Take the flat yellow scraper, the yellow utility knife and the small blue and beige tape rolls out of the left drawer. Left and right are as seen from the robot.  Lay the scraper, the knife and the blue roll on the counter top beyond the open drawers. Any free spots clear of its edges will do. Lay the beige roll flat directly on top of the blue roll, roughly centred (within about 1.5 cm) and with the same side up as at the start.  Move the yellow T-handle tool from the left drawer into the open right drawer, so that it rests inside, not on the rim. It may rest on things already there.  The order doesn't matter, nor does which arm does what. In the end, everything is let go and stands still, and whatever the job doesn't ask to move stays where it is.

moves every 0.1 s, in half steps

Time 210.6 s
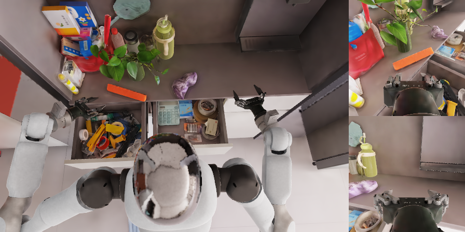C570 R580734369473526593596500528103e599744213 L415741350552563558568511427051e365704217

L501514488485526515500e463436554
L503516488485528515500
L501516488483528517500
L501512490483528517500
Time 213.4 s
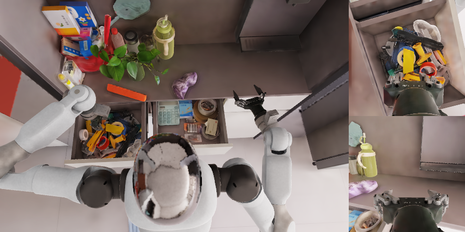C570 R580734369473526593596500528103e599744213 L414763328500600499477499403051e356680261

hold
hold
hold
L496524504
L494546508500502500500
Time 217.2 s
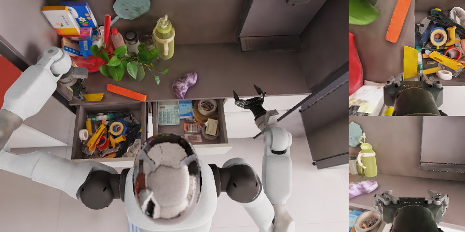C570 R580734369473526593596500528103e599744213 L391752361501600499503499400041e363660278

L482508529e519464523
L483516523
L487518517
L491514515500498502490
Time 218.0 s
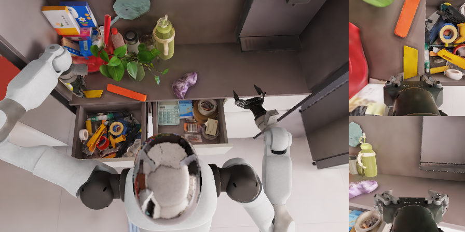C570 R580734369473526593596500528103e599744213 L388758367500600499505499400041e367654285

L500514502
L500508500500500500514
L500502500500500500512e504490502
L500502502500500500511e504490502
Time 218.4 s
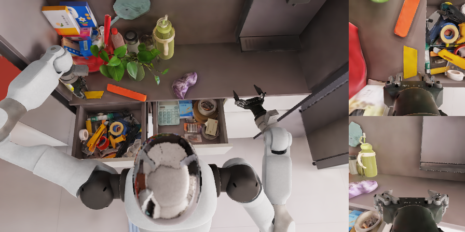C570 R580734369473526593596500528103e599744213 L388759367500600499505499400050e368654286

L498500502
hold
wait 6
L505472490
L511444479
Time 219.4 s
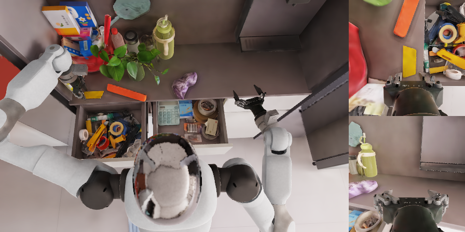C570 R580734369473526593596500528103e599744213 L388755366499600499505499400052e368652284

L530456464
L543486449
L552506439e496482468
L553508441e500476472
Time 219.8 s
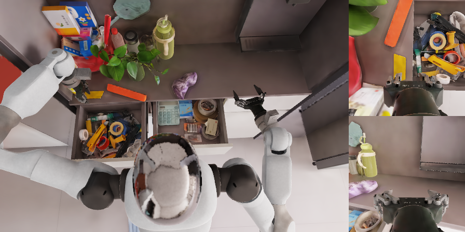C570 R580734369473526593596500528103e599744213 L396752357500600500506500400052e366650277

L551510441
L552512439
L550516439
L546518439e501484476
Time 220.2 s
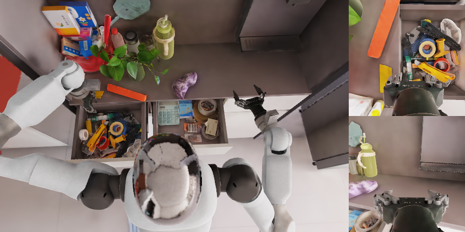C570 R580734369473526593596500528103e599744213 L405754346500600500506500400052e364650272

L544520437500496496483e500486472
L540520435500490496483
L540526435500488494488
L540528435500490494500
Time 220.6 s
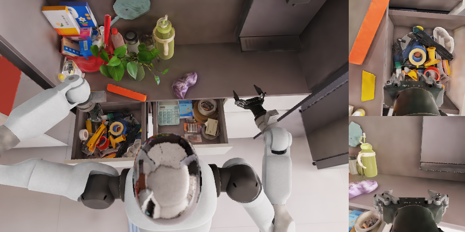C570 R580734369473526593596500528103e599744213 L413759334503600501513500401036e363651266

L536530436500488494500e508470473
L534530436500488494500
L516516459
L516514463500496498500e511474489
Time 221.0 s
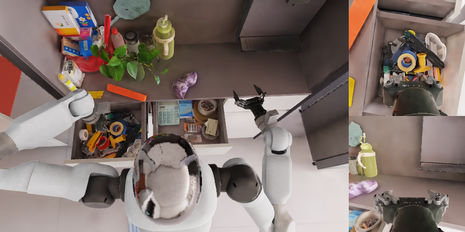C570 R580734369473526593596500528103e599744213 L418764325507600501521500402036e364646262

L518516465502492496500e515468489
L519518455498494496500
L512510471
L511508479500496498500e514476503
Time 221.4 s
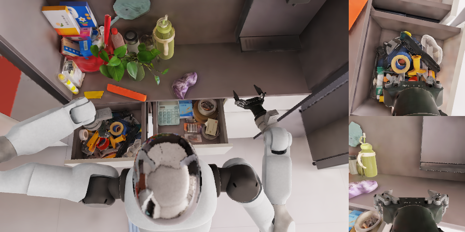C570 R580734369473526593596500528103e599744213 L421767319509600502525500403036e366642260

L511510481e520464507
L507508478498496500500
L509508479
L509506483500498498500e521468509
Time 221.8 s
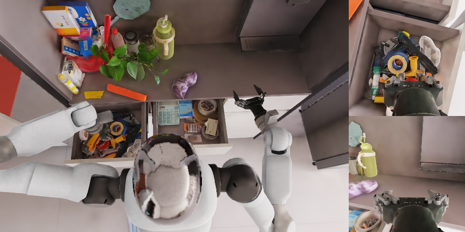C570 R580734369473526593596500528103e599744213 L423768316510599503528500404036e368638260

L509506483e531456512
L503506482500498500500
L507506484
L507504490e519478513
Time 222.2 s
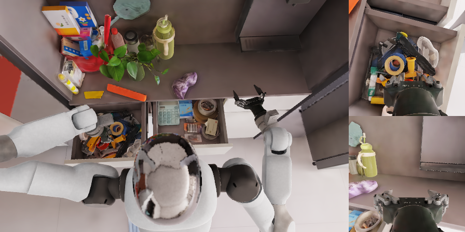C570 R580734369473526593596500528103e599744213 L424769314511599503529500404036e372634261

L504502494e519476515
L498500494
L502500496
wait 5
L502526498
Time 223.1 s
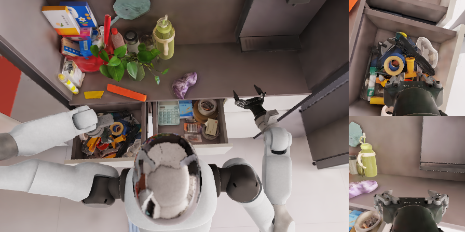C570 R580734369473526593596500528103e599744213 L424770313510599503529500404036e374631264

L504552498
L504558498e504516568
L502552504e518504571
L498536504
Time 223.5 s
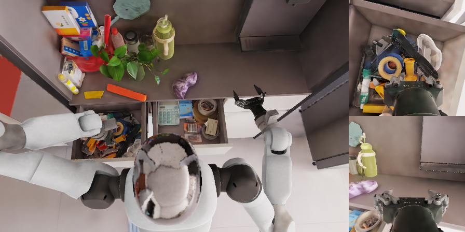C570 R580734369473526593596500528103e599744213 L425781313510599503529499404036e374634275

L500524504
L500512506500498500463e518490527
L498504504500498500463e519484521
L494500504500500502475
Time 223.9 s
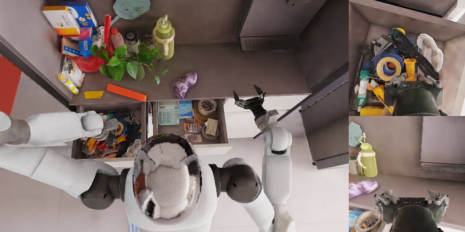C570 R580734369473526593596500528103e599744213 L425783313511599502529499404025e376634279

L496500504500500502475
L496500504502500502475
L498476504
L500450500
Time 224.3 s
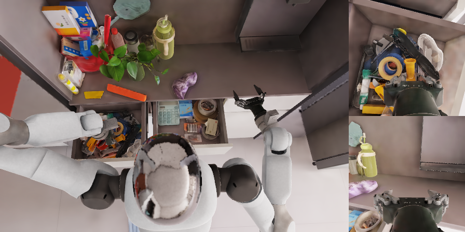C570 R580734369473526593596500528103e599744213 L425780313510599503530500404025e378631277

L518428503e554426469
L534418506500502500490e568418472
L547416509500506500490
L553420509
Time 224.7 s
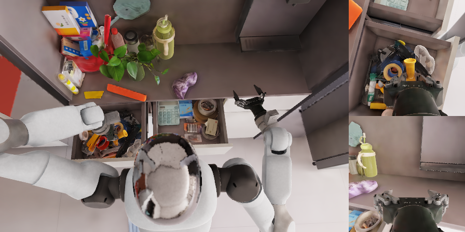C570 R580734369473526593596500528103e599744213 L432763314511599502529499404025e389617270

L545434509502506502490e565446474
L537446508502506502490e573444480
L518470503
L506492504
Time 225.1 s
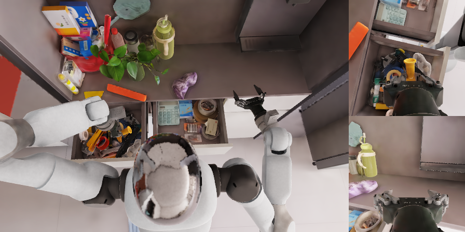C570 R580734369473526593596500528103e599744213 L438754315510599502527500404025e398610266

hold
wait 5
L524500503
L551502507
L563502508500504498490e555482545
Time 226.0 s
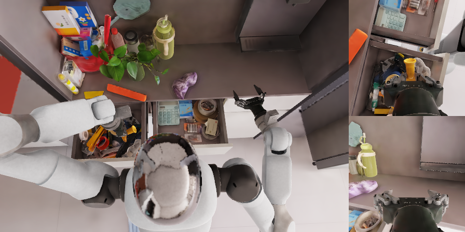C570 R580734369473526593596500528103e599744213 L446754316511599502527499404025e401609271

L565502508e569476544
L563502512
L567502512
L567502512502504500490
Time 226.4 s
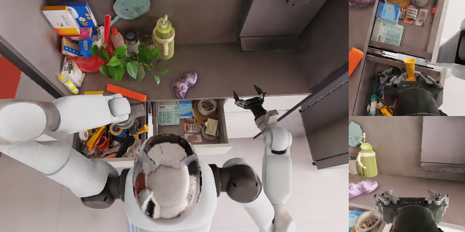C570 R580734369473526593596500528103e599744213 L460755318511599502526499403025e413606280

L567502512e550496535
L567502512e550498535
L567502514502502498490
L567502514
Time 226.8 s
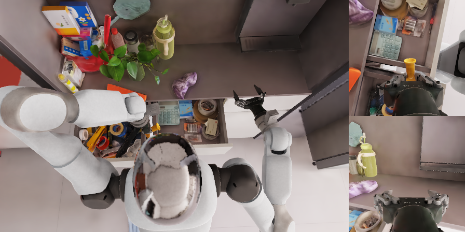C570 R580734369473526593596500528103e599744213 L474756320512599502525499403025e423606287

L567502512500504500490
L567502514
L567504516502502498490e521520543
L565516514e513528553
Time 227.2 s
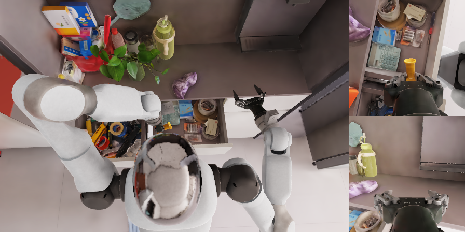C570 R580734369473526593596500528103e599744213 L487757322513599502523499403025e431609295

L565526510
L551540509500502498490
L539552510e516550569
L520562505e499564576
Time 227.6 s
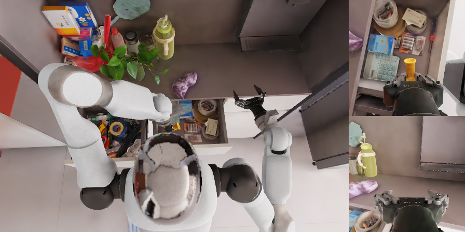C570 R580734369473526593596500528103e599744213 L496766324514599503522500402025e436617308

L512566499
L506566500
L498560500e486568559
L498540502e467562548
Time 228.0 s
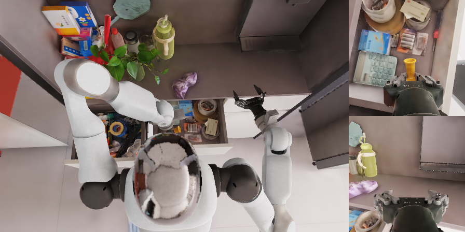C570 R580734369473526593596500528103e599744213 L497779323514599502522499402025e436629320

L502532500
L502530502
L498530502e486542527
L498524504e479542525
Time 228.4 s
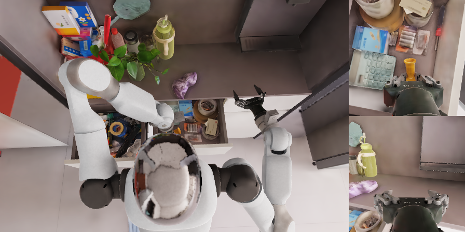C570 R580734369473526593596500528103e599744213 L497785323514599502522499402025e434637325

L502518502
L502514504
L500514502
L498516502e489526513
